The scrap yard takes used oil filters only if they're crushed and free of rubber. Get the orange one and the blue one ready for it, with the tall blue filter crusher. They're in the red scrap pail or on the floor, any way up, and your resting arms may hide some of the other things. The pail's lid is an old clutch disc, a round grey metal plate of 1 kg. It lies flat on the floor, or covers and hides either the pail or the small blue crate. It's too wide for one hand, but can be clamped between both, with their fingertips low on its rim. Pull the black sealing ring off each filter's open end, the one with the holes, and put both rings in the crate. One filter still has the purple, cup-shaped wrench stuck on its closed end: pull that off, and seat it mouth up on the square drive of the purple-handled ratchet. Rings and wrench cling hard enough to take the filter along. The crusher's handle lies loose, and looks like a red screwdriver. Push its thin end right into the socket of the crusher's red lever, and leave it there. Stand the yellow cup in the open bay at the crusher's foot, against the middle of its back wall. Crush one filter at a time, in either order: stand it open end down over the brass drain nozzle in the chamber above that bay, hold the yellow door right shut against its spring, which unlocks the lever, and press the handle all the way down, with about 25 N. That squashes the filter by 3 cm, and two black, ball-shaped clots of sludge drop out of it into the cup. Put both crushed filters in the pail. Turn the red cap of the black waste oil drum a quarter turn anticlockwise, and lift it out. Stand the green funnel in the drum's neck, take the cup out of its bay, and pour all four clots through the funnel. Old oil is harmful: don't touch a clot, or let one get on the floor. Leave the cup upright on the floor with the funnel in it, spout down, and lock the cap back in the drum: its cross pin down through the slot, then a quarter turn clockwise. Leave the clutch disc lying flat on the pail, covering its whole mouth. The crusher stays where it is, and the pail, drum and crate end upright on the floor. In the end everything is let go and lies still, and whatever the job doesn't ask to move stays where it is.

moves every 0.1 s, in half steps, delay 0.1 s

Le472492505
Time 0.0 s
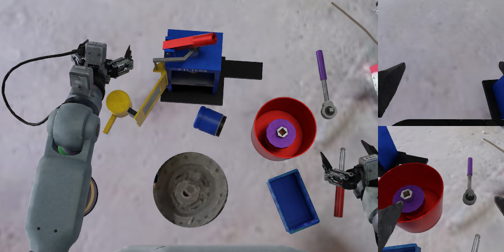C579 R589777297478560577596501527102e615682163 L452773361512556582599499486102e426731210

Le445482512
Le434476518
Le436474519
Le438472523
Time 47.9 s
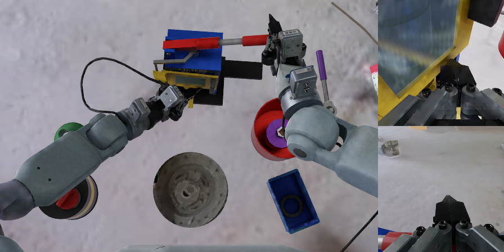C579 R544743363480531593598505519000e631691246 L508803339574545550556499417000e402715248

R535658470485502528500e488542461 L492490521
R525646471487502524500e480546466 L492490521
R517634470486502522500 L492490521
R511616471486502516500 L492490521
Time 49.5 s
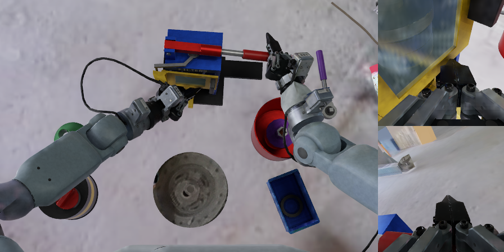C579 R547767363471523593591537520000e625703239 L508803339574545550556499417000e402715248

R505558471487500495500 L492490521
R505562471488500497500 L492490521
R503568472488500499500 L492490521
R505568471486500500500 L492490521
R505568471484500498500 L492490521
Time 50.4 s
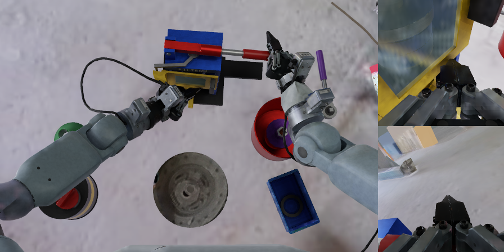C579 R547766363470520593590538520000e624704239 L508803339574545550556499417000e402715248

R503504490 L492490521
R501508494 L492490521
R501508494 L492490521
R501510494 L492490521
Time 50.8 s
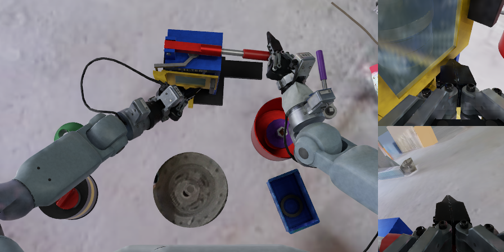C579 R547765363470520593590538520000e625703239 L508803339574545550556499417000e402715248

R505506489495500493500 L492490521
R507502487492500485500 L492490521
R508482481488500469500 L492490521
R505468475485500455500 L492490521
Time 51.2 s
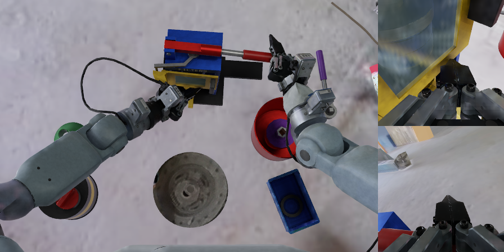C579 R550766360475531592595526517000e628699239 L508803339574545550556499417000e402715248

R490422483490498451500 L492490521
R477388493494496448500 L492490521
R462368500498494448500e493496531 L492490521
R450364504500494450500e473516545 L492490521
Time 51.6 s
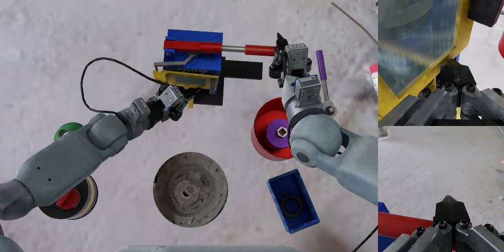C579 R550750358492545589598486516000e629695245 L508803339574545550556499417000e402715248

R438368505501496454500 L492490521
R430372508501496454500 L492490521
R412408502507482475540 L491490511
R401444495512466499540e501464544 L490490499502500500500
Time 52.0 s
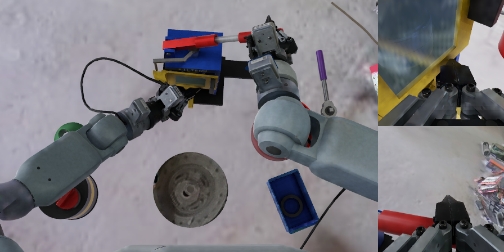C579 R536727359500545589588458521008e622697256 L508803339574545550556499417000e401714248

R409488482510458503540e529440523 L481492470502510500500
R409494482514454502540 L472494447502518500500
R412518470508450499540 L455498441502522502500
R417530463506450495540 L447498442502524502500
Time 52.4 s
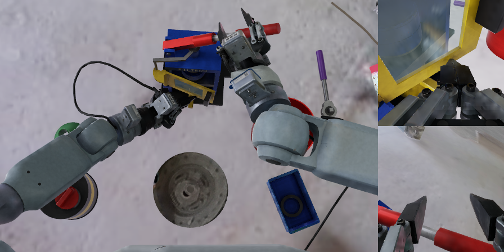C579 R516727353469539587577457547068e625689261 L503802329579544541547499412000e397711246

R429542456505452487528 L433498457502526502500
R432552447502450482515 L424500468500526502500
R453564443496452478505 L413500494502524502500
R473570443493454475500 L412500506502524502500
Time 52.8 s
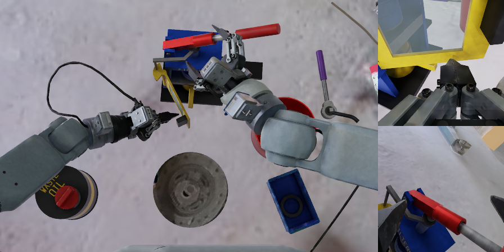C579 R503737343447543573553450568095e628684262 L492802320586544526530498405000e392706246

R500576446491458471500 L410502526502522504500
R520580445488460469500 L412502538502522504500
R541582451488462467500 L410476544500512502540
R553584454486464467500 L406452543496502502540
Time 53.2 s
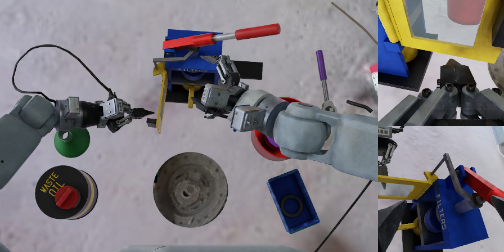C579 R504757328438563546513450585096e630675264 L474800324589544511513498401008e390701251

R568580458486466467500 L425414515492496501540
R576578461486466465500 L452384489490494499540
R589574468484466466500e502482504 L486366463489498495540
R595568471484466466500e501488506 L505364455489500493539
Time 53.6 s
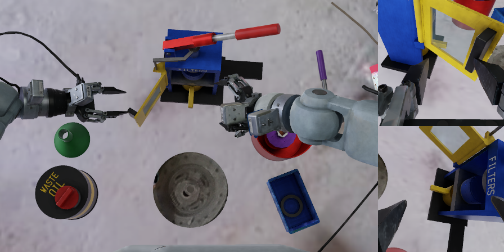C579 R519775317447582521477462590096e631669266 L461780323589545511518489402067e381690247

R606562480486468465500 L548390448491500491524
R611558481486468467500 L584414444491500491511
R617554487484470468500 L618448436493504491500
R621552488484470468500 L627470445497504492500
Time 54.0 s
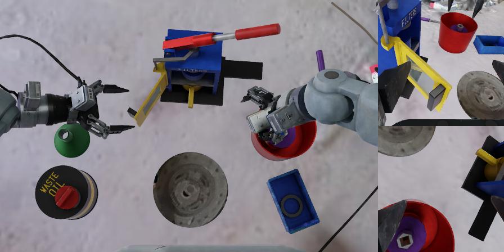C579 R542788311466594500449482584096e630667268 L474763314591540511520481404091e374681240

R608544494489472471500e489504513 L635480450499504494500
R596540493489476473500e489512511 L636478458503502494500
R560526493492484483500 L637474466506502495500
R536516498495490491500 L635474469506502497500
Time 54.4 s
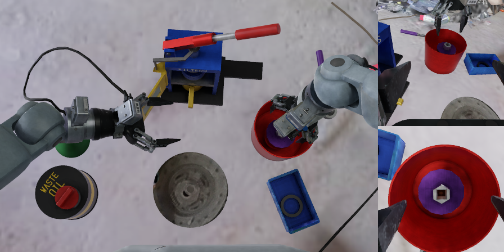C579 R561796309485598488434499575096e628667271 L502761306592538511519480404091e378687242

R518506498498494496500 L636478479510500499500
R506500503 L635490483512498501500
L622530490513496507500
R498498504 L605564500515494512500
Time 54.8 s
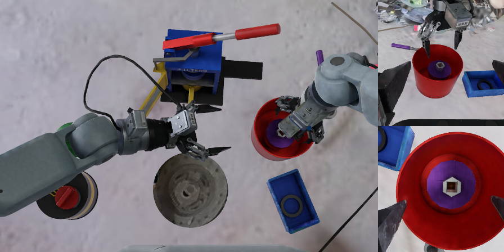C579 R563797308487598487432501574096e627667272 L526760303591538515522486403091e385697247

R498498502 L571586508514492515500
R498498502 L548588513512490515500
L524568513510492513500
L515540508507496507500
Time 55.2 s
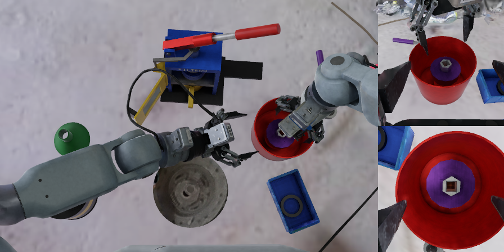C579 R563797308487598487432501574096e627667272 L541778302586546524528498404091e398710250

L504516514
L499502510
L497496512
L497496512
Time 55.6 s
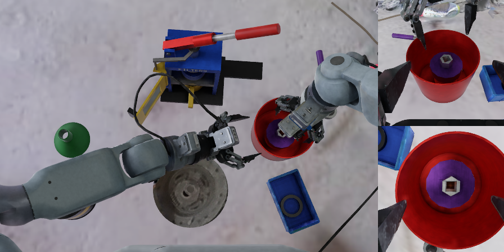C579 R563797308487598487432501573096e627667272 L542781303585547525529499404091e400712250

L497496510
L499496510
L499496508
L500498504
hold
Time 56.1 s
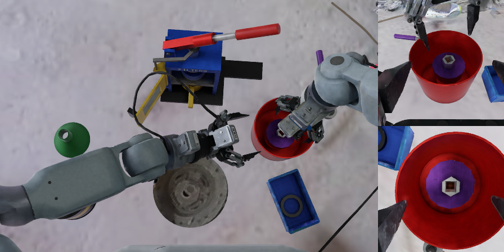C579 R563797308487598487432501573096e627668272 L541780304585546526529500404091e400712250

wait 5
R496528502
R493556505504500500500
R496568496
R499566488
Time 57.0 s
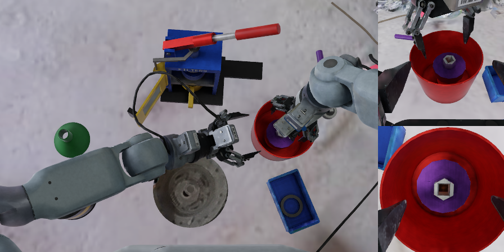C579 R561803310487598489432499573096e625671274 L541780304585546526529500404091e400712250

R499564490
R499564488
R503540490498500498460
R505514493498500498460e499516492
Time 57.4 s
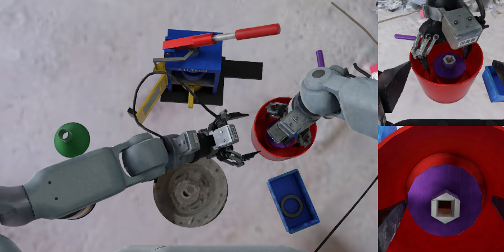C579 R560816308487598488431500573086e620677276 L541780304585546526529500404091e400712250

R506504499500502500460e505508489
R504504500500502500460
R504504500500502500460
R504504500500502500460
